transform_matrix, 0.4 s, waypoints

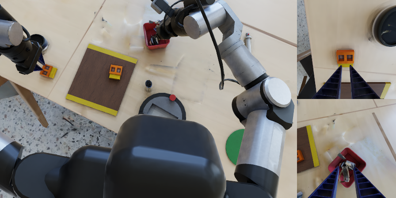R 558 28 134, 32 55 -77, 87 -50 1, 34. L 364 457 57, 0 0 -100, 99 -16 0, 19. Camera 92 -1 983, 21 3 -98, 14 -99 0
right matrix: 0.379 0.868 0.321 0.558 0.671 -0.496 0.551 0.028 0.637 0.007 -0.771 0.134; gripper: 0.034
left matrix: 0.165 0.986 0.001 0.364 0.986 -0.165 -0.003 0.457 -0.003 0.001 -1.000 0.057; gripper: 0.019

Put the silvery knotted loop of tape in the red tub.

right matrix: 0.374 0.863 0.339 0.565 0.644 -0.505 0.575 0.035 0.668 0.003 -0.745 0.118; gripper: 0.031
left matrix: 0.164 0.986 0.000 0.364 0.986 -0.164 -0.002 0.457 -0.002 0.000 -1.000 0.057; gripper: 0.018
